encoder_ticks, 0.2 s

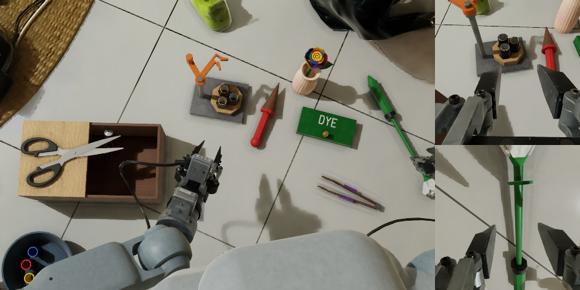R joints -86 76 61 90 146 36 59, 241 -459 56, 27 7 -96, -27 96 -1, 45. L joints 51 -41 52 -113 -44 3 -43, 322 32 185, 70 -40 -59, -50 -87 -1, 36. Camera 115 53 1435, 16 -3 -99, -17 -99 0
1070,2908,2739,3077,3708,2454,2725,45,2629,1583,2641,760,1551,2084,1564,36

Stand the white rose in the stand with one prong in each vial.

1098,2919,2723,3020,3703,2431,2692,45,2629,1583,2641,760,1551,2084,1564,36
